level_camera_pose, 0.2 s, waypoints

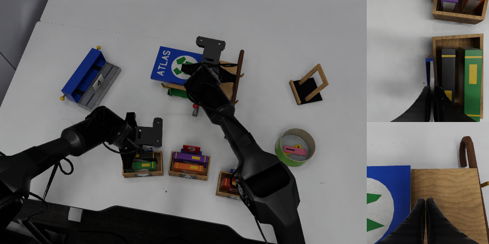R 79 801 498, 17 75 64, 97 -1 -24, 0. L -121 848 280, 16 98 11, 0 11 -99, 2. Camera 944, 0 92 38, 100 0 0
R520700375517575564597499476000 L470712320516598511500511401002

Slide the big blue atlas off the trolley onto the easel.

L467713320507600501504501400000
